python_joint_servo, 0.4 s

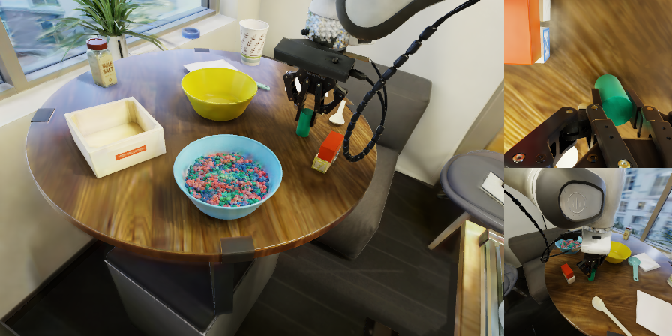R joints -3 8 -2 -115 0 123 83, 577 -51 43, 0 0 -100, 100 1 0, 30. Camera 412 518 396, 33 -67 -67, -85 -52 10
arm.servo_j([-0.053, 0.134, -0.036, -2.008, 0.001, 2.143, 1.447])
arm.gripper.move(0.030)

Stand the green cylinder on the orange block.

arm.servo_j([-0.051, 0.123, -0.036, -1.993, 0.001, 2.119, 1.448])
arm.gripper.move(0.000)
